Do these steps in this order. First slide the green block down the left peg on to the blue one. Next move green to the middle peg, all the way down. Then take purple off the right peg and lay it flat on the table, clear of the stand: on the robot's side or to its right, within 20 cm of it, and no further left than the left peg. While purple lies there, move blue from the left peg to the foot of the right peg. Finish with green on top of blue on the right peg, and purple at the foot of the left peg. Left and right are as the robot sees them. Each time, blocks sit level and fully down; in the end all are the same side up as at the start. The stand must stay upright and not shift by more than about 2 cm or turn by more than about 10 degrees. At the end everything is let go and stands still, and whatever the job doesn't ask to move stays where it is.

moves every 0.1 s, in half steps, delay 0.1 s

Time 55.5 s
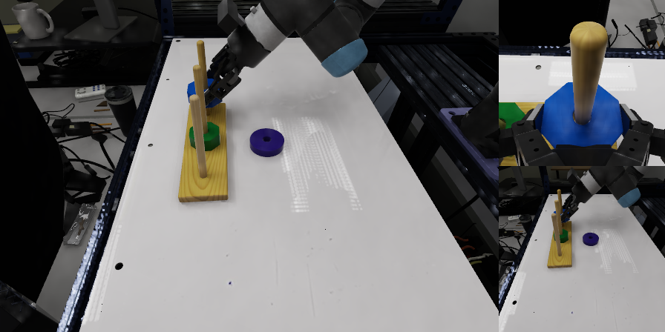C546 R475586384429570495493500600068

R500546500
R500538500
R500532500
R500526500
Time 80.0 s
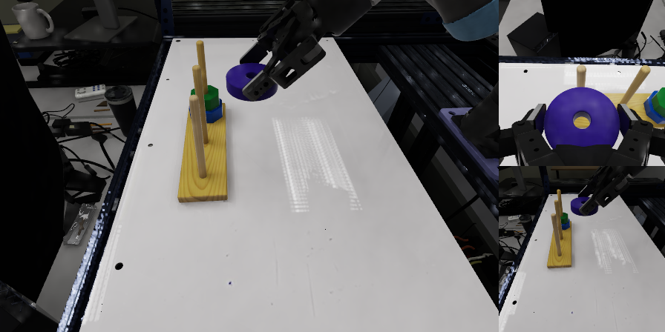C546 R499551339429571495492500600068

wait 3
R475500501
R418500496
R362502491
R349504489
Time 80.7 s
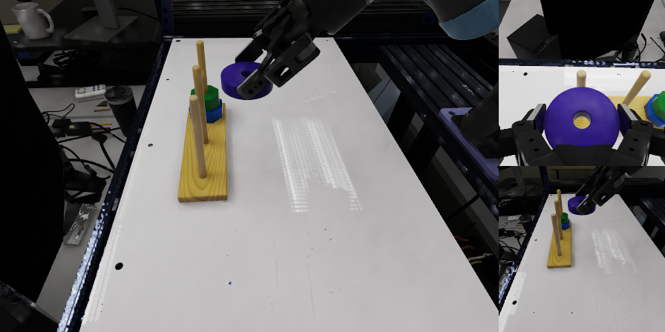C546 R496551339429570495493500600068

R377506490
R419506493
R456506495
R478506497
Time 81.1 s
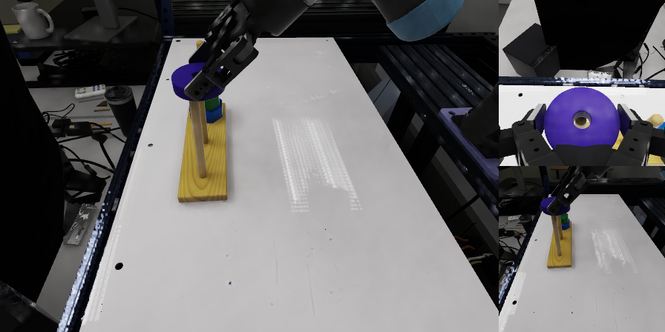C546 R481551338429570495493500600068

R490504497
R495504498
R497504499
hold
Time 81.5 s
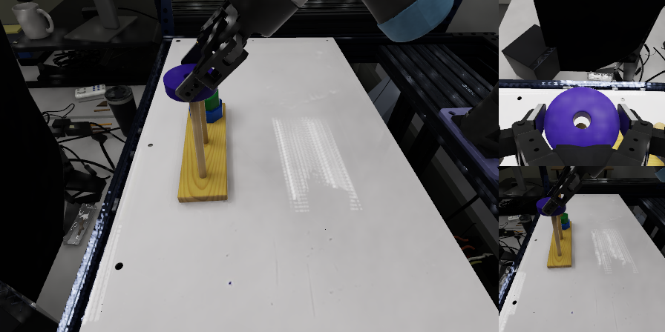C546 R479551338429570495493500600068

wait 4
R502506499
R502512499
R502520499
R502526499
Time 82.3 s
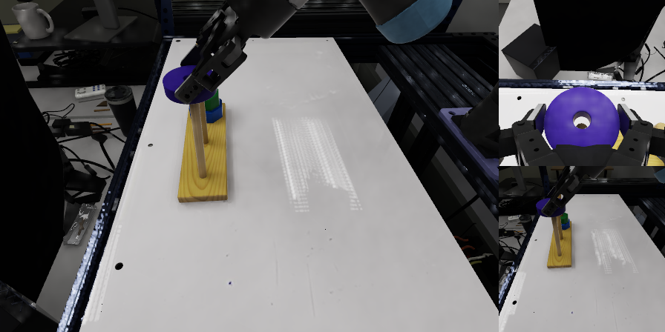C546 R479552338429570495493500600068

R502534499
R502542499
R502546499
R500550500
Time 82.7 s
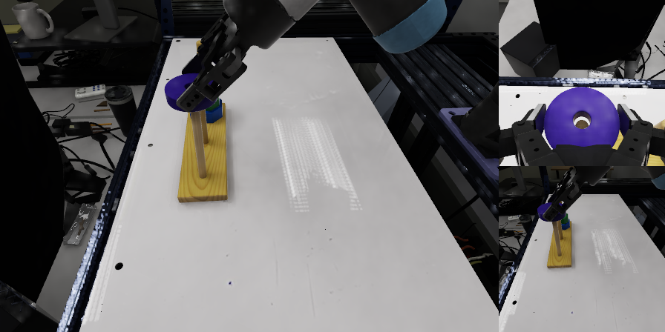C546 R479555337429570495493500600068

R500552500
R500552500
R500552500
R502552499
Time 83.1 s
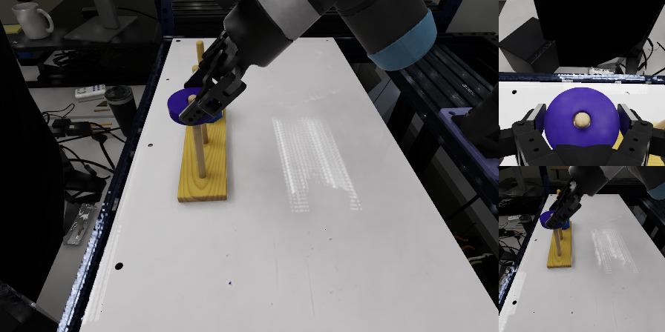C546 R478561337429570495493500600068

R503544501
R503544501
R502546499
R500548500
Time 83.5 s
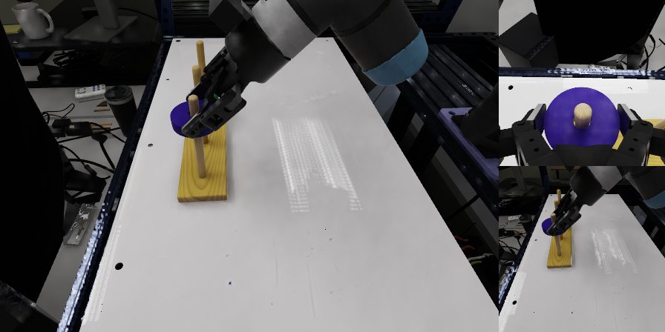C546 R478566337429570495493500600068

R500550500
R500552500
R500552500
R500552500
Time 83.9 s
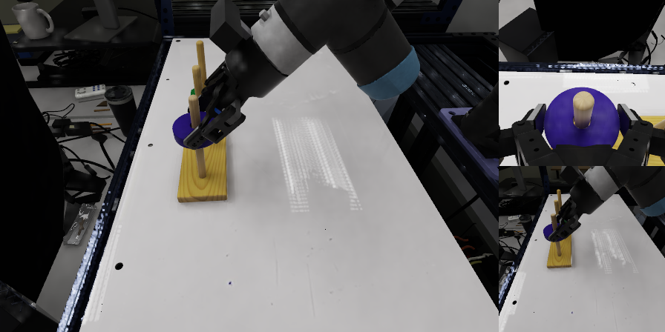C546 R478572337429570495493500600068

R500552500
R502544499
R502544499
R502544499
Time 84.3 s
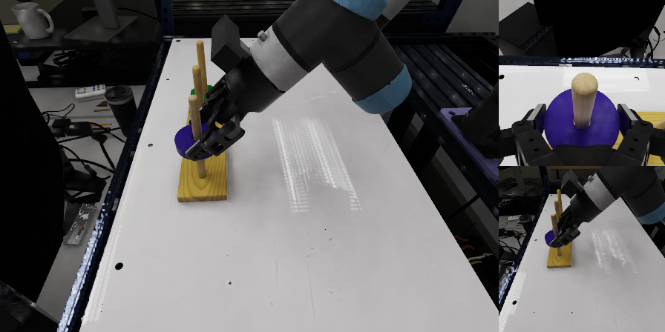C546 R478578337429570495493500600068

R502548499
R502550499
R500552500
R500552500
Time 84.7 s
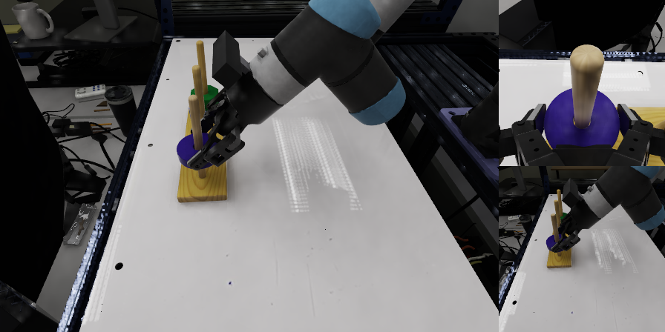C546 R478582337429570495493500600068

R500552500
R503552501
R503544501
R503540501
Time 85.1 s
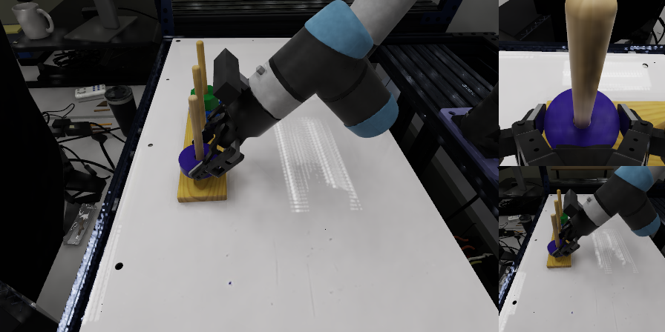C546 R477588337429570495493500600068

R503536501
R503530501
R503526501
R503522501
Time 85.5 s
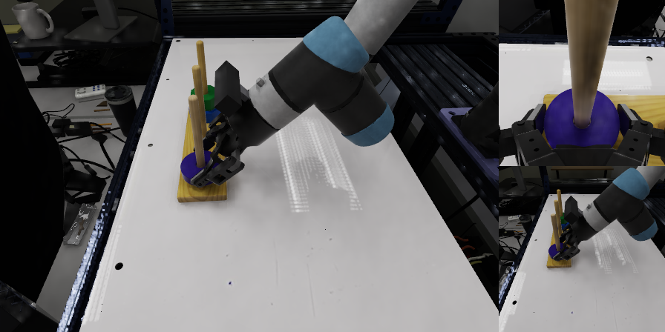C546 R477593337429570495493500600068

R502518499
R502512499500500500515
R501508502500500500515
R501504502500500500515
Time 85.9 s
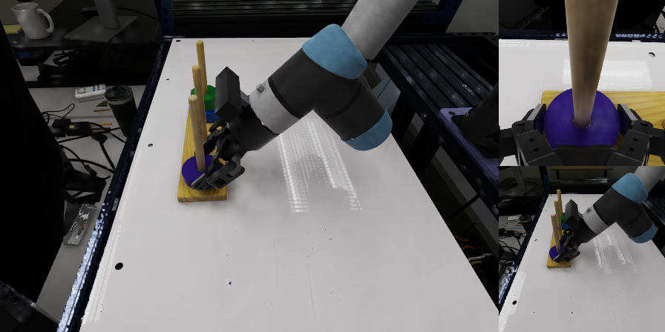C546 R477595337429570495493500600068

R501502502500500500515
R500502500500500500515
hold
hold
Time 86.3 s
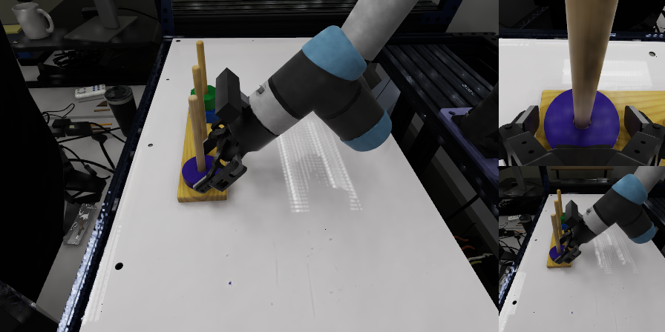C546 R477596337429570495493500600082

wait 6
R533468503
R564436506
R593406509
R612388508
R596402507
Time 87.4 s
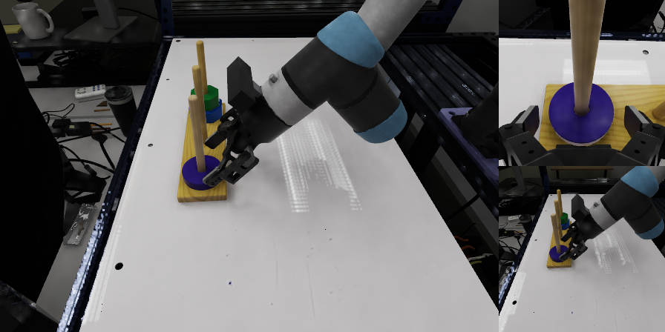C546 R483590338429571495493500600082

R579422505
R551448505
R530470502
R515482501
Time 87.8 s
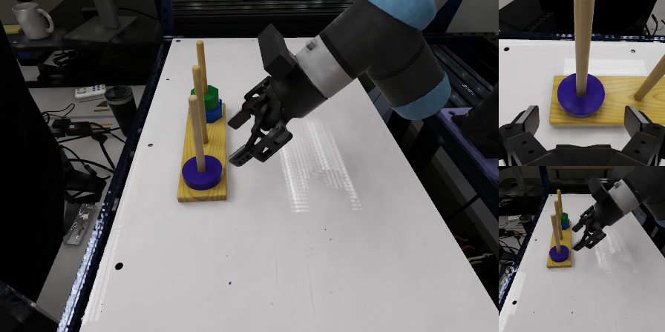C546 R493580339429571495493500600082

R509490501
R504494501
R503496501
hold
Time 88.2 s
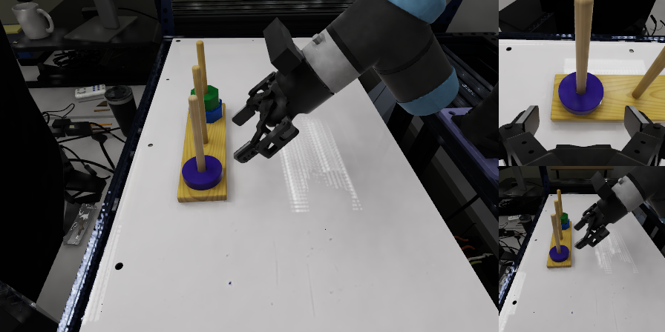C546 R495579339429571495493500600082

hold
hold
hold
hold
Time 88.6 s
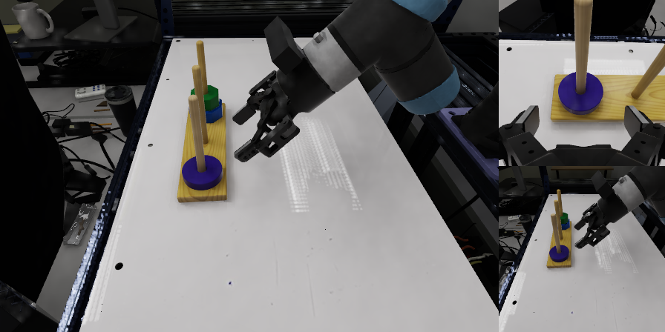C546 R495578339429570495493500600082

hold
hold
hold
hold
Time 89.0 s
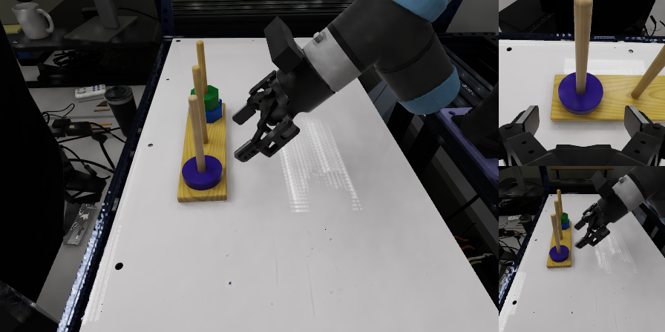C546 R495578339429570495492500600082

hold
hold
hold
hold
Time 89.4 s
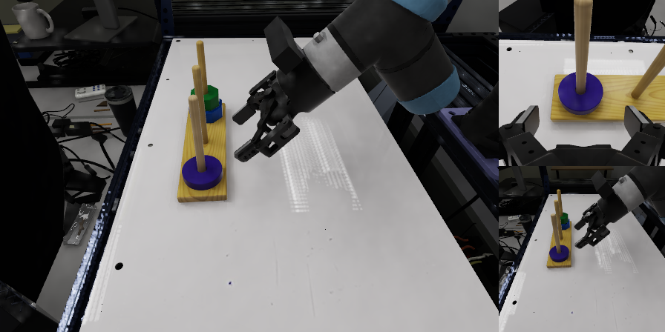C546 R495578339429570495492500600082

hold
hold
hold
hold
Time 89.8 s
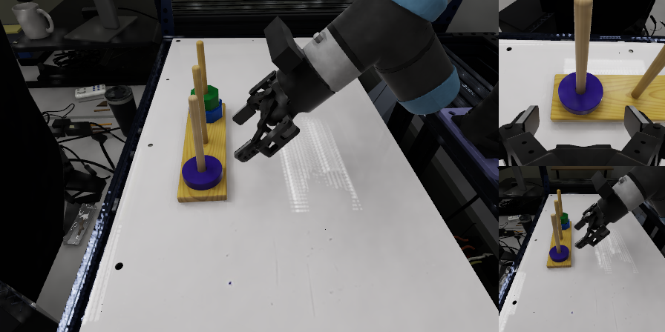C546 R495578339429570495492500600082

done
